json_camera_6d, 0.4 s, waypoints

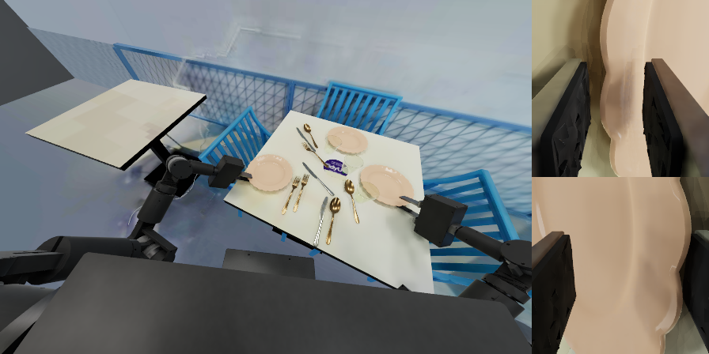R 573 108 620, -14 -34 93, 10 93 36, 37. L -85 3 705, 73 16 67, 61 -61 -51, 18. Base. Head 6 54. Camera 603, 0 -57 -82
{"right": {"position": [0.573, 0.108, 0.620], "rotation": [0.986, -0.138, 0.098, 0.095, 0.930, 0.356], "gripper": 0.037}, "left": {"position": [-0.085, 0.003, 0.705], "rotation": [-0.325, -0.778, 0.538, 0.607, -0.608, -0.512], "gripper": 0.018}, "base": [0.000, 0.000, 0.000], "head": [0.100, 0.950]}

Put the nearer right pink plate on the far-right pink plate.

{"right": {"position": [0.572, 0.103, 0.623], "rotation": [0.985, -0.138, 0.099, 0.095, 0.931, 0.352], "gripper": 0.036}, "left": {"position": [-0.082, 0.001, 0.705], "rotation": [-0.324, -0.781, 0.534, 0.611, -0.603, -0.512], "gripper": 0.018}, "base": [0.000, 0.000, 0.000], "head": [0.100, 0.947]}
